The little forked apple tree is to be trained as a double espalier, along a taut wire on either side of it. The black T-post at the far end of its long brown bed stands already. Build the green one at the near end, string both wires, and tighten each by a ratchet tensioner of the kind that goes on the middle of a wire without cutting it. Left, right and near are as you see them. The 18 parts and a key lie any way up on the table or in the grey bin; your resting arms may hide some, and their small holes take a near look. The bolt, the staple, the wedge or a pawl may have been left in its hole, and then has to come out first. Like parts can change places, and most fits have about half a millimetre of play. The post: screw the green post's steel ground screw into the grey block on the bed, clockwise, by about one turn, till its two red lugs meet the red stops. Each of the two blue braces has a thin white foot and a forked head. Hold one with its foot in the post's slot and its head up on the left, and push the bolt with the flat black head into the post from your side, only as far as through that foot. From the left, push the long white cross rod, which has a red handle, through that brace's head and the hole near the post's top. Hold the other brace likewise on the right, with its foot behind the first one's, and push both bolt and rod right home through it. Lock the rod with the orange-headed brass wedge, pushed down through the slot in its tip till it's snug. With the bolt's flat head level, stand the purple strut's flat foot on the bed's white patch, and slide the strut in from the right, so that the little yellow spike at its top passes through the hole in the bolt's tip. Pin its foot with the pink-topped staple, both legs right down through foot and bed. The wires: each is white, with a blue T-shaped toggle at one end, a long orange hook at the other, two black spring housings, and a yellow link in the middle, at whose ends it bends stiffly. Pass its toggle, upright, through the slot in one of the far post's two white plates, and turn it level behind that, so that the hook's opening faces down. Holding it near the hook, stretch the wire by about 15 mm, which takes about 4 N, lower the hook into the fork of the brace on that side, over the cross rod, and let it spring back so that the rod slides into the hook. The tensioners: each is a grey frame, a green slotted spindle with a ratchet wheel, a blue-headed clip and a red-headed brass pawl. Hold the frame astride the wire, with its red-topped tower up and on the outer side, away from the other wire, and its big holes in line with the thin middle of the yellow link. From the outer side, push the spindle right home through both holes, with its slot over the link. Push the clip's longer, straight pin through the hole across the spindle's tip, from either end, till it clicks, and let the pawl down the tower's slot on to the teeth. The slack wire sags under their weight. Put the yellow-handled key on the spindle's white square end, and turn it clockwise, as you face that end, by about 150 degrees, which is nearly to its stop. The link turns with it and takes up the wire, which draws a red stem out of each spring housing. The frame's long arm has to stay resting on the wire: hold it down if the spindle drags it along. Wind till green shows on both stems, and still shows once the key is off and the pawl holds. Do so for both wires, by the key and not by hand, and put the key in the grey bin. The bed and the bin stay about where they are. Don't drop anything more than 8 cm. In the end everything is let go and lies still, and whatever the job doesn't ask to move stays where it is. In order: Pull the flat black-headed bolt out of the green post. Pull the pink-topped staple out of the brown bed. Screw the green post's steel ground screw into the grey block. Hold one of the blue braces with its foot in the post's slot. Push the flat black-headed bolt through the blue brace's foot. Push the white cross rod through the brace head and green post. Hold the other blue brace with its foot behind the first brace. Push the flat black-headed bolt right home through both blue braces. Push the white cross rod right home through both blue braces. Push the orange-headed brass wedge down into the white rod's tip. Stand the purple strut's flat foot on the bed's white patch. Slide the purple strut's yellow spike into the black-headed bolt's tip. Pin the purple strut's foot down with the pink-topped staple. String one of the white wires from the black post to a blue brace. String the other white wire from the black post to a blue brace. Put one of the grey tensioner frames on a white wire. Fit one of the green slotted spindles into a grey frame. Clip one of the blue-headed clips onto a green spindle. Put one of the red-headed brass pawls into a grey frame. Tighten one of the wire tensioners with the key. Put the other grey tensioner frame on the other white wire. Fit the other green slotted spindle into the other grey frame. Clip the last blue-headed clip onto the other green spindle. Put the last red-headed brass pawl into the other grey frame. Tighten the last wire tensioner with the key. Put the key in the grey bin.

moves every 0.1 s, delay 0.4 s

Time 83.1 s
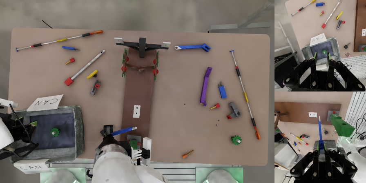C588 R469657212476597510498510400021e585577141 L405653230505599516596500472042e393585099

R494497489498502502490
R494497488498502502490
R496497492499502502490
R497498494499502502490
